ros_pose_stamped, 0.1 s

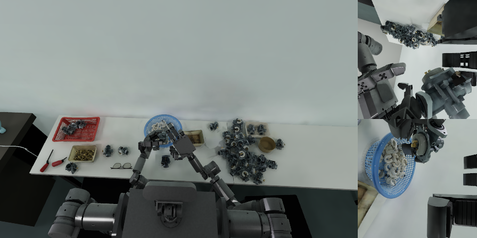R 468 35 265, 60 50 -62, -70 -5 -72, 104, tips -59 -37 150, -93 -156 147, -69 -175 144, -6 -90 64. L 481 98 216, 1 -93 37, 80 -22 -56, 64, tips -58 71 137, -77 161 130, -34 142 123, -11 105 33. Camera -96 -32 1284, 57 3 -82, 4 -100 0
right_pose: {position: {x: 0.4679, y: 0.0355, z: 0.2647}, orientation: {x: -0.717, y: 0.544, z: -0.099, w: 0.424}}
right_gripper: {position: 0.1044}
right_thumb: {thumb_x: -0.0593, thumb_y: -0.0371, thumb_z: 0.1500}
right_index: {index_x: -0.0934, index_y: -0.1562, index_z: 0.1474}
right_middle: {middle_x: -0.0686, middle_y: -0.1750, middle_z: 0.1442}
right_ring: {ring_x: -0.0055, ring_y: -0.0900, ring_z: 0.0642}
left_pose: {position: {x: 0.4808, y: 0.0977, z: 0.2162}, orientation: {x: 0.248, y: 0.503, z: -0.740, w: 0.371}}
left_gripper: {position: 0.0644}
left_thumb: {thumb_x: -0.0580, thumb_y: 0.0707, thumb_z: 0.1368}
left_index: {index_x: -0.0766, index_y: 0.1609, index_z: 0.1303}
left_middle: {middle_x: -0.0342, middle_y: 0.1417, middle_z: 0.1233}
left_ring: {ring_x: -0.0110, ring_y: 0.1049, ring_z: 0.0327}

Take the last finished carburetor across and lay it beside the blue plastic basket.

right_gripper: {position: 0.1070}
right_thumb: {thumb_x: -0.0593, thumb_y: -0.0373, thumb_z: 0.1499}
right_index: {index_x: -0.0932, index_y: -0.1558, index_z: 0.1474}
right_middle: {middle_x: -0.0683, middle_y: -0.1746, middle_z: 0.1442}
right_ring: {ring_x: -0.0056, ring_y: -0.0899, ring_z: 0.0638}
left_pose: {position: {x: 0.4783, y: 0.1136, z: 0.2160}, orientation: {x: 0.357, y: 0.557, z: -0.657, w: 0.362}}
left_gripper: {position: 0.0444}
left_thumb: {thumb_x: -0.0580, thumb_y: 0.0707, thumb_z: 0.1370}
left_index: {index_x: -0.0764, index_y: 0.1604, index_z: 0.1303}
left_middle: {middle_x: -0.0342, middle_y: 0.1418, middle_z: 0.1233}
left_ring: {ring_x: -0.0111, ring_y: 0.1049, ring_z: 0.0323}
